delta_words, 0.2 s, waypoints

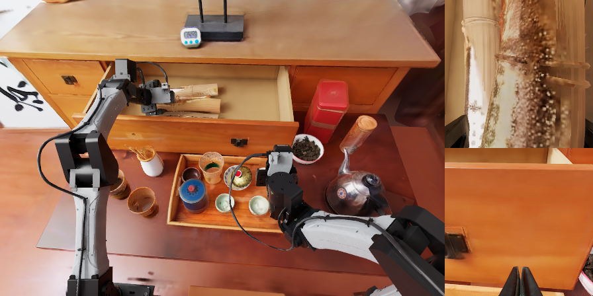R 126 575 362, 0 18 98, 100 -1 1, 4. L -242 621 643, 41 72 55, 8 58 -81, 76. Camera 698, -2 83 56, 100 3 0

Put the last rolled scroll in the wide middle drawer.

R right 1 down 3 tipaway 0 open 1 L left 3 down 1 near 6 tipnear 1 open 1
